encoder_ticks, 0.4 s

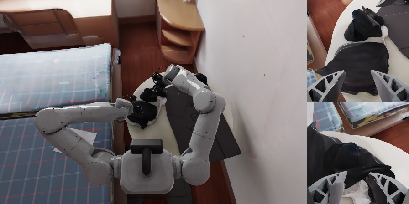R joints -151 73 125 -72 99 19 38, 546 -34 185, 17 47 -87, 94 -34 0, 37. L joints 136 43 -136 -131 -148 19 46, 391 94 199, 46 -19 -87, -37 -93 0, 43. Camera -84 -33 1200, 46 1 -89, 1 -100 -1
330,2873,3470,1226,3175,2267,2484,37,3599,2535,496,560,361,2263,2574,43

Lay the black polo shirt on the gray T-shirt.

293,2903,3479,1262,3183,2266,2474,37,3599,2535,496,560,361,2263,2574,44
